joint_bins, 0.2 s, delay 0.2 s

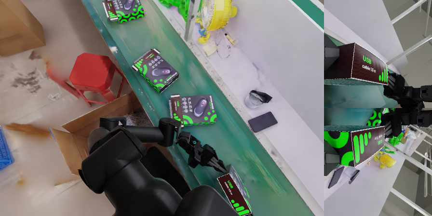R joints 49 -26 -17 -100 0 -58 33, 214 -249 160, 68 73 -7, 64 -55 55, 0. L joints 4 34 -39 -106 -13 -26 -27, 267 -63 154, 20 -98 -8, -83 -12 -54, 0. Camera 93 144 920, 20 22 -95, 74 -67 0

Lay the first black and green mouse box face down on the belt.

138 110 131 116 99 152 139 0 124 129 128 119 154 157 109 0
